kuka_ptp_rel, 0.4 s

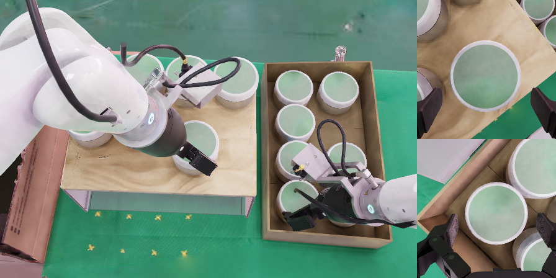R joints 91 -52 -81 77 -104 -60 83, 484 -153 80, 26 26 -93, 70 -71 -1, 96. L joints -122 73 91 -66 87 76 -98, 521 73 252, 23 -20 -95, -64 -77 1, 96. Camera 235 28 969, 39 1 -92, 4 -100 0

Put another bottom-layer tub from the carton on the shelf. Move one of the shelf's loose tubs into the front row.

R: PTP_REL {A1 -1.44, A2 -1.82, A3 -0.06, A4 -3.03, A5 -0.46, A6 1.53, A7 -1.20}
R: GRIP(96.3)
L: PTP_REL {A1 1.76, A2 1.88, A3 0.29, A4 3.05, A5 0.80, A6 -1.39, A7 1.28}
